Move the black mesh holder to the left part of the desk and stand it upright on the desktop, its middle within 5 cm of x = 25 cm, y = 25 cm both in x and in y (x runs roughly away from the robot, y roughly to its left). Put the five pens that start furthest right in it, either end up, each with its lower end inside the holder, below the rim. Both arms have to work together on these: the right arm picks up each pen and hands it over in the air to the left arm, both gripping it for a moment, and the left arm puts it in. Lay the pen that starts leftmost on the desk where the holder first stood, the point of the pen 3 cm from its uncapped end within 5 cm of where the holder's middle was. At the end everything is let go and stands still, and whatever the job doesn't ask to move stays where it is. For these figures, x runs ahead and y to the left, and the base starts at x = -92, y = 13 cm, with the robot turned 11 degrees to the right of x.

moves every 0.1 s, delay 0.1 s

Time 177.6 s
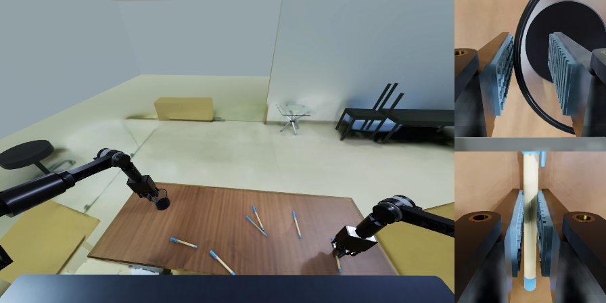C539 R624704313501600500597499475008 L395690377498598517599500510024 E500539

R500493500 L499493499500500500506
R500486500 L498486497500500500506
R491477503501496501500 L499474494499499499511
R483472504502493502500 L501463492499499498509
R466476507505486504500 L512463488498497495507
R451481510507480505500 L521467484496495492500
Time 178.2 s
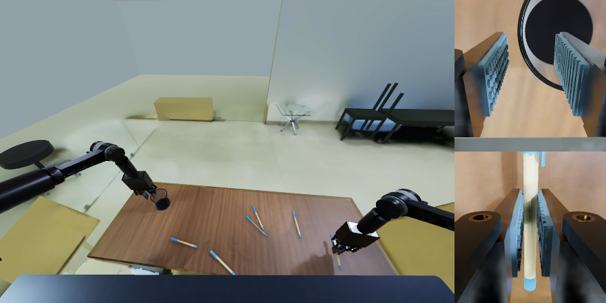C539 R618694314498600502599502484008 L396679373500599515599498511032 E500539

R442485511507477506500 L535474480494493487500
R440487512508476506500 L543481478493491484500
R438487512508476506500 L547485476492491483500
R438487511508476506500 L548486476492491483500
R438487511508476506500 L548486476491490483500
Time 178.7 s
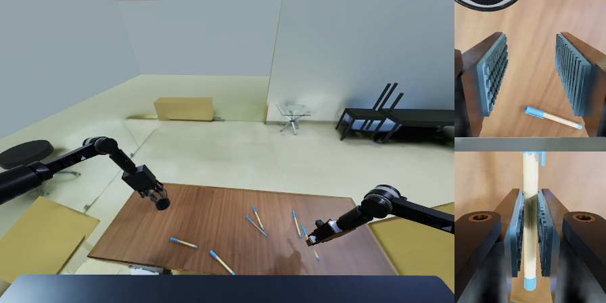C539 R588686320484598512595512527008 L416667362525597505593475527033 E500539

R438488511508476506500 L548485476491490482500
R437487511507475506500 L548485476492491482500
R437487510507475506500 L547486477492491483500
R436487511508476507500 L547486476491490483500
R437487510508476507500 L548486476491490483500
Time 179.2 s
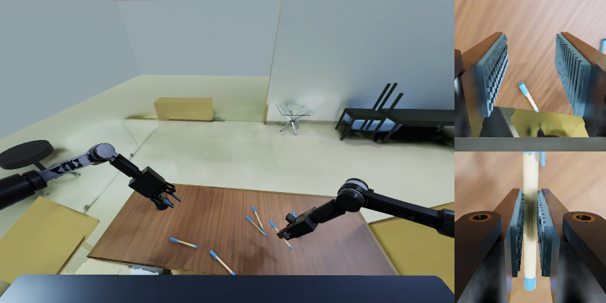C539 R555680326467593514570514570008 L442659350554584498574453548033 E500539

R437487510507476507500 L548486476492490483500
R437487510507476506500 L547486476492490482500
R436486510507476506500 L545489479492491484500
R436486509507476507500 L543492481493492486500
R439487509507477507500 L537500486495495490500
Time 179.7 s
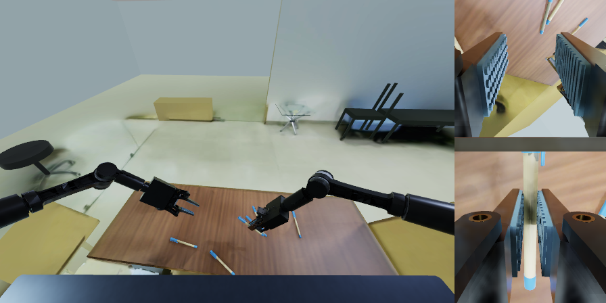C539 R522674331451587508530508595008 L468652338577563499548443567033 E500539

R442488508507479506500 L531506492497497494500
R457491505505485504500 L520508497499498498500
R471493503503490503500 L513507498
R487497502501495501500 L506503499
R496499500 L502501499
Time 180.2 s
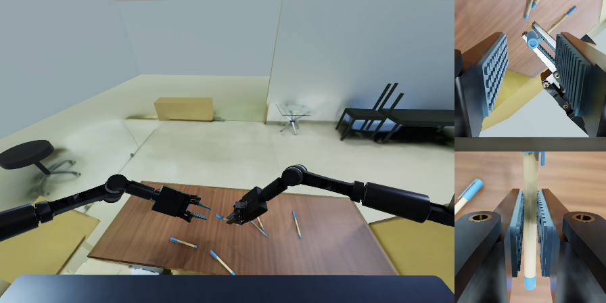C539 R500669335443582500500500600008 L479654335582557501540442571033 E500539

hold
hold
hold
L506504500
L513508499
L520512499500501500496
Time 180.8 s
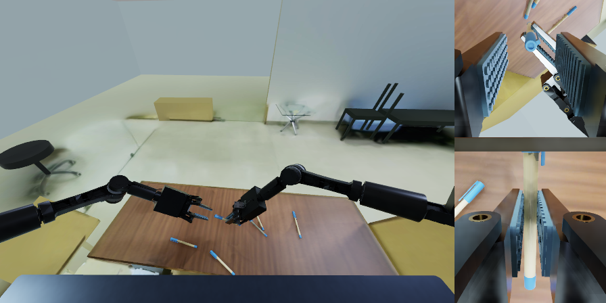C539 R500669335443582500500500600008 L480655335582557501540442571033 E500539

L523515499
L519512498499500499492
L514509498499500499494
L507504500500500500482
L502500500500500500485
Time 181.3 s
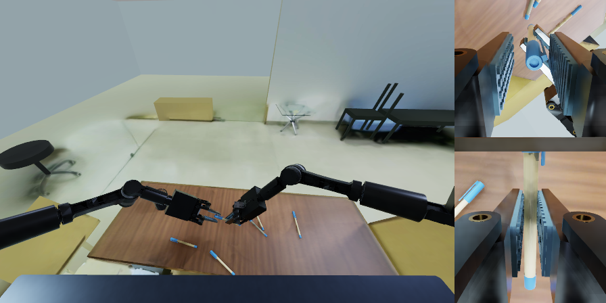C539 R500669335443582500500500600008 L489662335582557500540442571021 E500539

L500500500500500500491
hold
hold
hold
R500500500500500500520
R500500500500500500520
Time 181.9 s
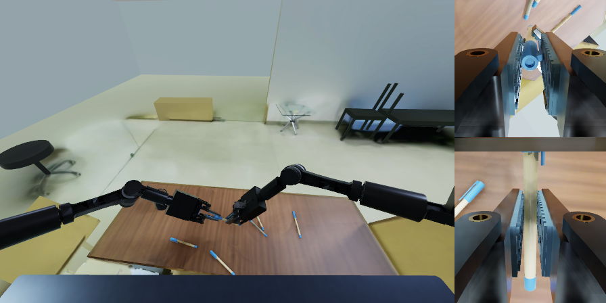C539 R500669335443582500500500600010 L489662335582557500540442571012 E500539

R505495500500500500522 L492494500
R509491500500499500510 L484489500
R524491501502493498513 L467483505502498504500
R536492501503487497510 L453479511504497508500
R548501502504480495509 L445483521507495513500
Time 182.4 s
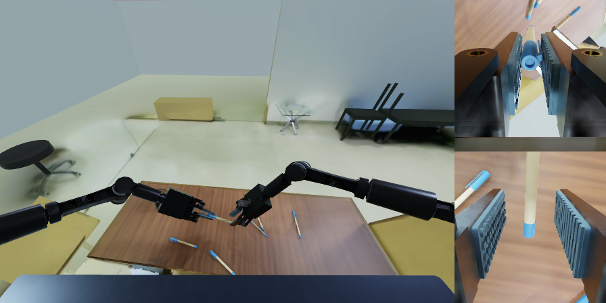C539 R506666334445583497491498600036 L481656335580560502541443571012 E500539

R556510503505475494500 L443488527508493518500
R559514503505474493500 L442489530510493520500
R560515502506473493500 L441489531511493520500
R560515502506472493500 L441489531510493520500
R561515502506473493500 L441489531510493521500
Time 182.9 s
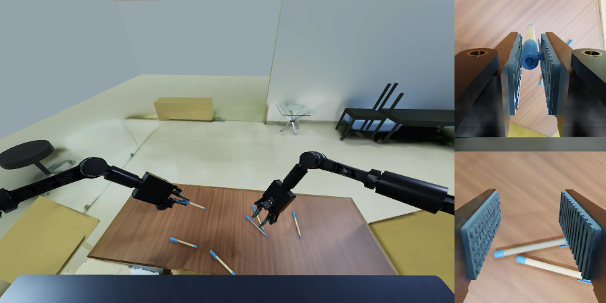C539 R536672335460590482444492583040 L451650349555581521551448569012 E500539

R560515502506473493500 L442489530510493521500
R561515503506472492500 L443488530510493521500
R560515503506472492500 L445488529510493520500
R560515502506472493500 L447489528509494519500
R558514502506474493500 L461492520507496514500
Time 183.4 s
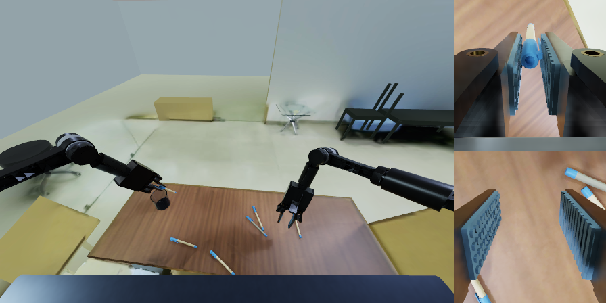C539 R568679337483596478409493541040 L420645364518590541559457568012 E500539

R555514503506476493500 L474494514505497509500
R540510502504482495500 L488498506502498504500
R527506501502489497500 L497499502
R512503500501495499500
R503501500
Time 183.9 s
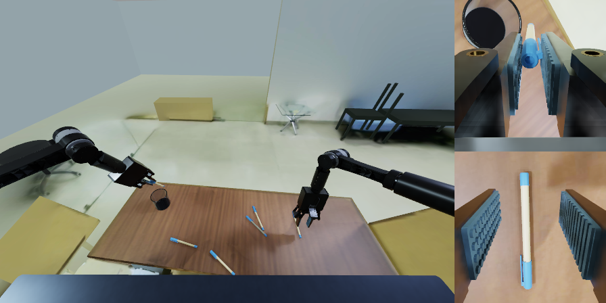C539 R589684338498598482400500508040 L410643369505588547561460568012 E500539

hold
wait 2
R501508507504499499500 L495507499494500501500
R502516515507499499500 L489513498488500503500
R503527522510500499496 L486522499483499504500
R503536527512500499500 L483529500479499504500
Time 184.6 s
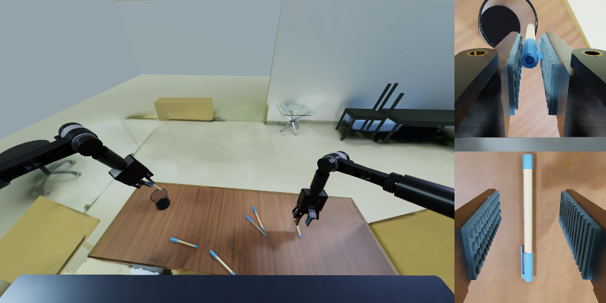C539 R590689342500599490400500506040 L406647369502593536561470573012 E500539

R502533516508500500488 L490533503487500502500
R500526505503500500491 L499536505495500500500
R500517501501500500488 L500536506
R499510500500500500495 L501534507
R500504500500500500483 L501529506
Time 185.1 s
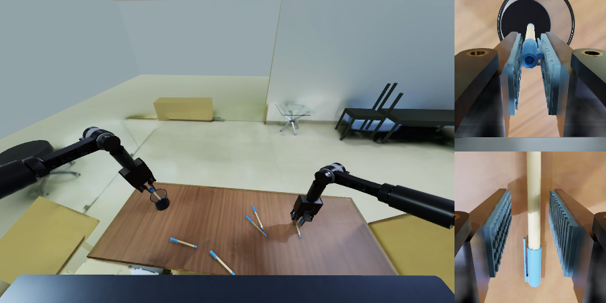C539 R591702348500600500400500507026 L402662371500598520561484577012 E500539

R500501500500500500487 L501524504
R500500500500500500493 L501517503
L501512502
L500506501500500500512
L500502501500500500512
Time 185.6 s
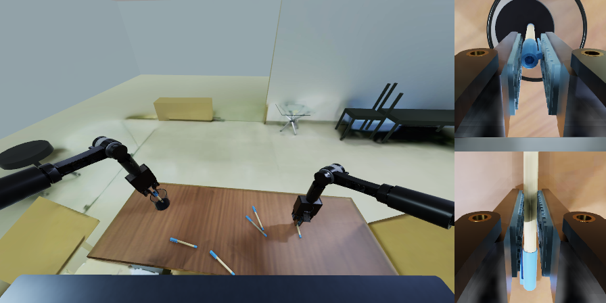C539 R591703348500600499400500507009 L403673373500598520561484577012 E500539

L500500501501500500511
L500500500501500500505
hold
hold
hold
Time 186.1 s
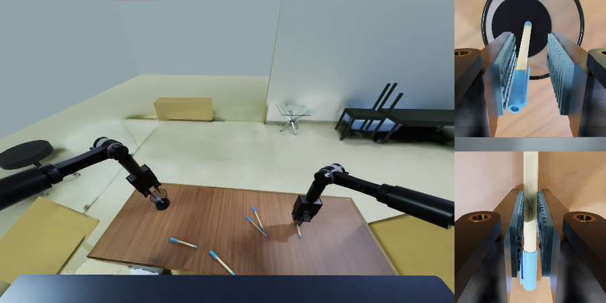C539 R591703348500600499400500507009 L404674373501598521562483576021 E500539

hold
hold
R500493500 L500492498
R500487500 L500484497
R493478499499503501500 L505473492499501498500
R486472498498507502500 L511465488499501496500
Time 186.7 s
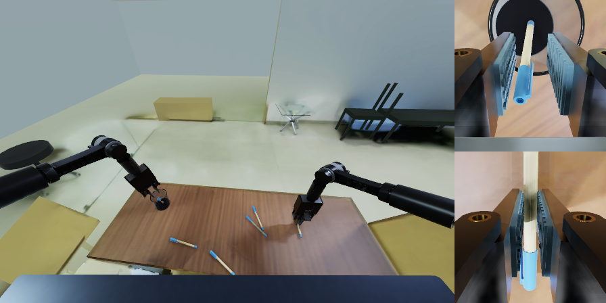C539 R590700348500600499400500508009 L404670372501598520562484576021 E500539

R468473496496514505500 L524471482499502490500
R455478494494520507500 L536479477498503486500
R445481492492522508500 L544486475497503482506
R442483492492524509500 L550490473497504480506
R440484491492525509500 L551492473497503480508
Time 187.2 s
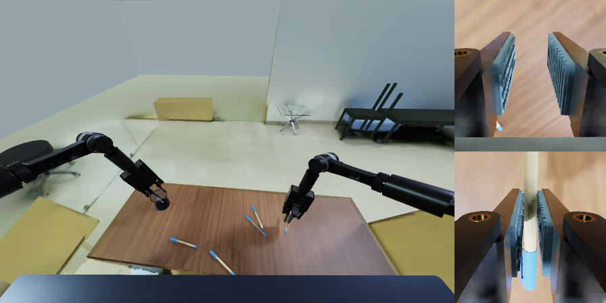C539 R570688345488599491409493541009 L422658361525595516561471574023 E500539

R441484491492525509500 L552492472497504480506
R440484491492525509500 L552492472497504479506
R441484491492525509500 L551492472496503479505
R441484491492525510500 L551493472496503480506
R441484491492525510500 L552493472496504480505
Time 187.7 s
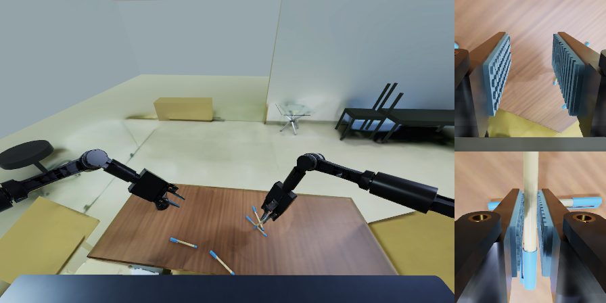C539 R539680340466593488442490581009 L450653347560580508552453571029 E500539

R441485490492525509500 L550494474496504481506
R441485490493524509500 L549496475497503482505
R445485491493523509500 L543502482498502487500
R448486492493522508500 L536508488498501492500
R462490494495515506500 L525509494499501496500
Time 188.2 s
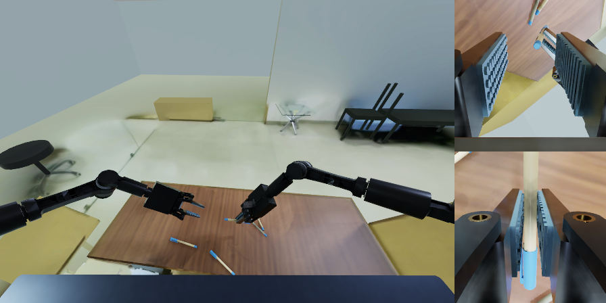C539 R509672336447585496488497599009 L473652336581559501541443571033 E500539

R475493495498509504500 L515508497
R489497498499505501500 L507504500
R497499499 L502501500
hold
hold
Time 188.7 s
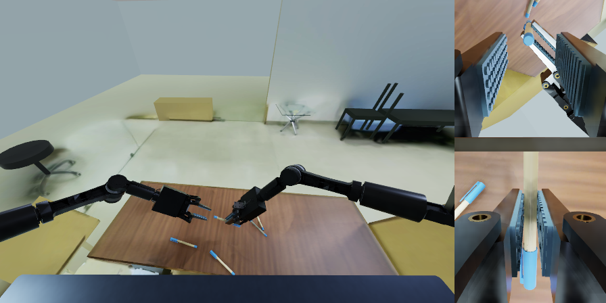C539 R500669334443582500500500600009 L479655335582557500540442571033 E500539

hold
L507505500
L513510499
L519514498500500500496
L522516499
L519513499500500500492
L514510499500500500494
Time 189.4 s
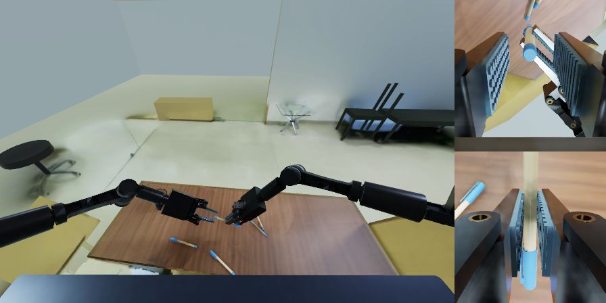C539 R500669334443582500500500600009 L487661335582557501540442571029 E500539

L507505499500500500481
L502501499500501500484
L500500500500500500491
hold
hold
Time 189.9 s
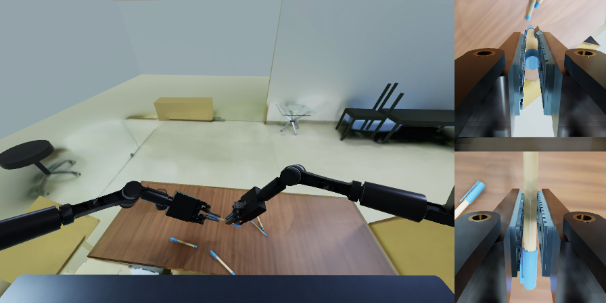C539 R500669334443582500500501600009 L489663334582557500540442571008 E500539

hold
hold
R500500500500500500520
R500499500500500500520 L500499500
R504495501500500500522 L492494501
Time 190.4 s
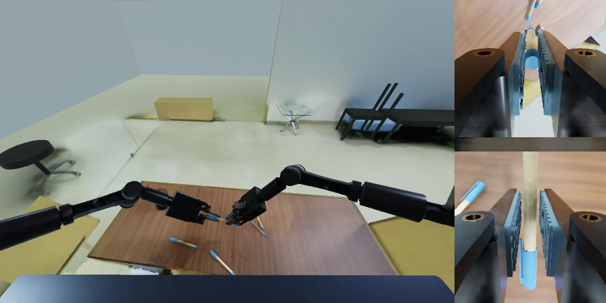C539 R500669334443582500500501600018 L489663334582557500540442571008 E500539

R508491501500501500510 L483489501
R516492507498508498513 L467483506501499504500
R523494513497514496510 L454479511503497507500
R527503521496520494508 L445482520507495513500
R528512525495526492500 L443486527509493518500
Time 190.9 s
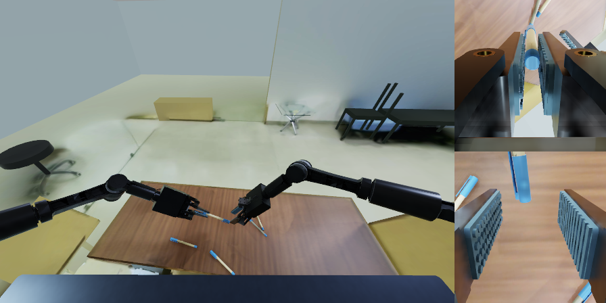C539 R507667338447585505516504599039 L475656337577563504543443571008 E500539

R529516526494528491500 L442488530510493520500
R528516527494528491500 L442488531510493520500
R528517527495528491500 L441488531511493521500
R527517526495528491500 L442488531511493521500
R527517526494528491500 L442488531510493521500
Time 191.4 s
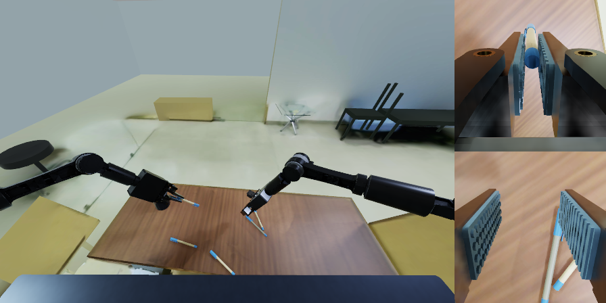C539 R522675352468593518566508575039 L444650352548584525553450568008 E500539

R527516526494528491500 L442487530510493521500
R525515525494527492500 L445487529510494520500
R523515523494525492500 L447488528509494519500
R517510516496518494500 L461491520506495514500
R510506510497512496500 L475494513504497509500
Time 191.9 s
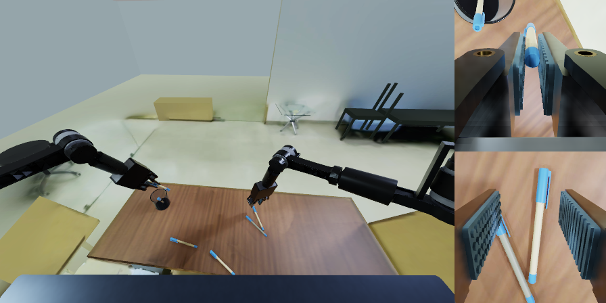C539 R536684365492598517594502533039 L414644366511589544560459568008 E500539

R504503505499506498500 L488497506502498504500
L497499502
hold
hold
hold
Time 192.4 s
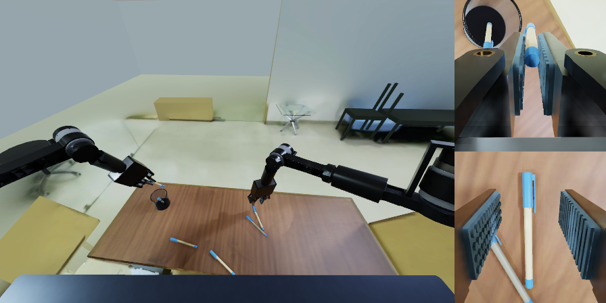C539 R538685367496599516597499525039 L410643369505589546561461569008 E500539

hold
R502508493496499500495 L492506501494500501500
R503517487492499499495 L484512501488500503500
R504528480489500497485 L478522503483499503500
R503536476488500497489 L475530505480499504500
R501533483492500498492 L485533507487499502500
R499526492497500499500 L498535507495500500500
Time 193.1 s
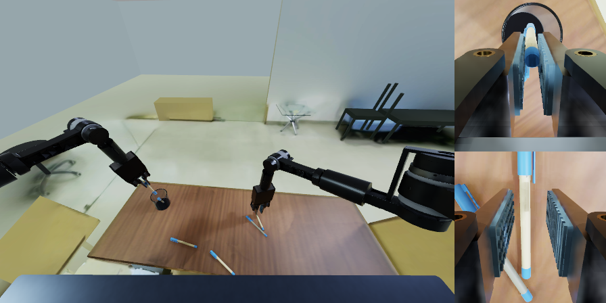C539 R541697360500600501597500526022 L400653371500597523562482577008 E500539

R499516497 L500535506
R499509499 L501534506
R500504500500500500487 L501529505
R499501499500500500487 L501525505
R500500500500500500491 L500518504
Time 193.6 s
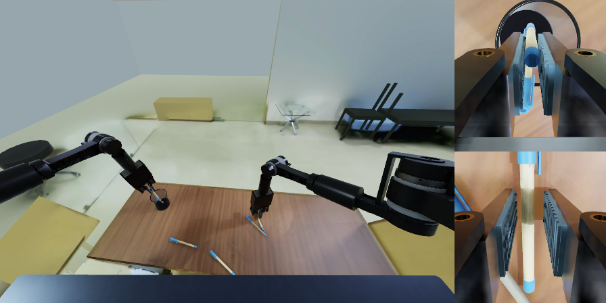C539 R541703358500600500597500526012 L399669374500598520562484577008 E500539

L501512502
L501505501500500500516
L500501500500500500516
L500500500500500500513
L500500500500500500505
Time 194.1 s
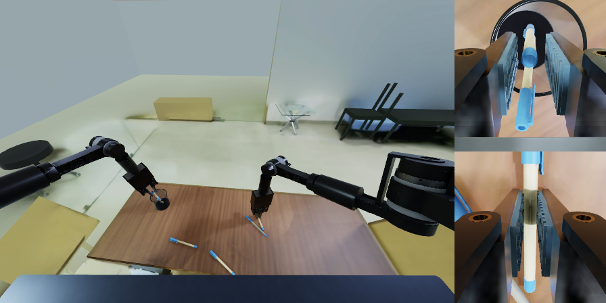C539 R541703358500600500597500526008 L400673375500598520562484577020 E500539

hold
hold
R500491500 L500492498
R500482500 L500483496
R494473497502495503500 L507473491500501498500
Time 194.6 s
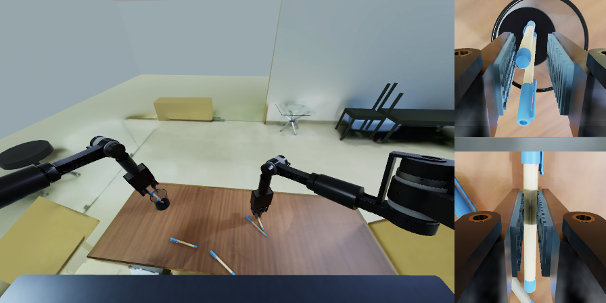C539 R540701358501600500596500526008 L400672374500598520563484576021 E500539

R488467494503489505500 L512465487500501496500
R481471489506481508500 L527472481499502490505
R473477485509474510500 L540481476498503485505
R471481483509472511500 L548488473497503482506
R470481482509472512500 L552492472497504480505
